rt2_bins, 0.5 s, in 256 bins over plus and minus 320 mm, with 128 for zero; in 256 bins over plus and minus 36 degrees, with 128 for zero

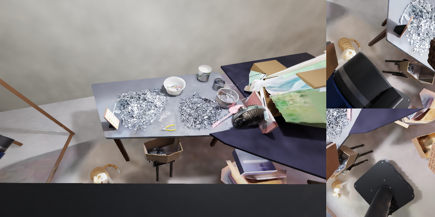R 248 -506 560, 29 2 -96, -67 -71 -22, 75. L 244 527 559, 54 0 -84, 51 -79 33, 75. Base. Camera 22 2 890, 63 0 -77, 0 -100 0

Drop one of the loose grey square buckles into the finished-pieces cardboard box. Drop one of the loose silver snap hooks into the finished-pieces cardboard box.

0 128 128 128 128 128 128 0 128 128 128 128 128 128 2 138 129 128
